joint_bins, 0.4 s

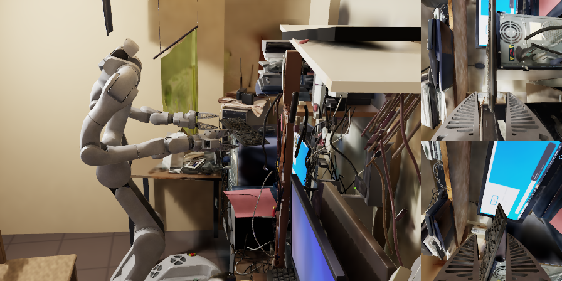R joints -111 0 -13 -133 69 -16 -6, 473 -8 295, 91 39 -10, 0 -24 -97, 60. L joints 122 20 -27 -119 61 -21 12, 435 361 268, 99 -16 -7, -7 -1 -100, 58. Camera 116 -1756 938, 13 93 -34, 99 -14 0

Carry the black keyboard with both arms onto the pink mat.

130 141 135 150 158 130 144 126 128 128 128 128 128 128 128 128
